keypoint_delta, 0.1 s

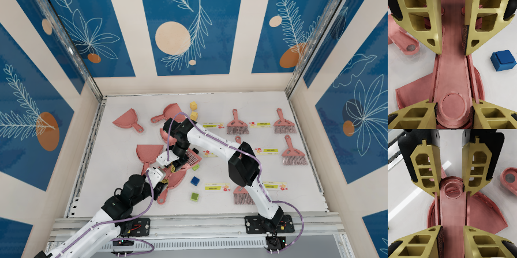R -112 858 354, -41 81 -42, -73 -1 69, 17. L -144 889 319, 58 51 63, 73 0 -68, 23. Camera 974, -1 84 55, 100 1 0

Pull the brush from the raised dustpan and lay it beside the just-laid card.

R522472515477496514504496491 L498505497479511512513511481
